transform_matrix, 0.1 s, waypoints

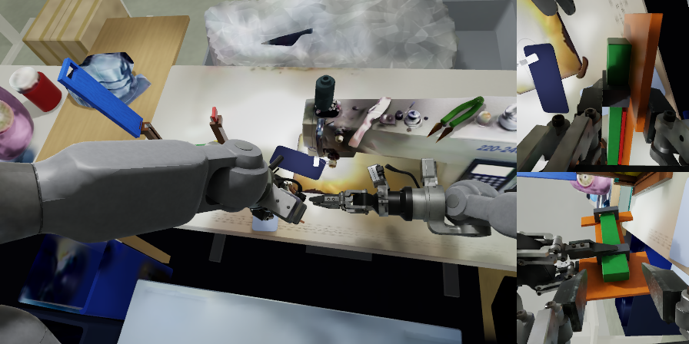R 434 11 156, 5 99 -13, 22 -14 -96, 51. L 429 87 146, 22 -13 -97, -84 48 -26, 25. Camera 154 -2 870, 44 18 -88, 8 -98 -16
right matrix: 0.973 0.223 0.055 0.434 -0.024 -0.140 0.990 0.011 0.229 -0.965 -0.131 0.156; gripper: 0.051
left matrix: -0.498 -0.838 0.222 0.429 -0.867 0.481 -0.128 0.087 0.000 -0.257 -0.967 0.146; gripper: 0.025

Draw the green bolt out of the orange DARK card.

right matrix: 0.970 0.236 0.051 0.433 -0.018 -0.140 0.990 0.020 0.241 -0.962 -0.131 0.156; gripper: 0.050
left matrix: -0.500 -0.836 0.224 0.428 -0.866 0.483 -0.130 0.085 0.001 -0.259 -0.966 0.146; gripper: 0.000
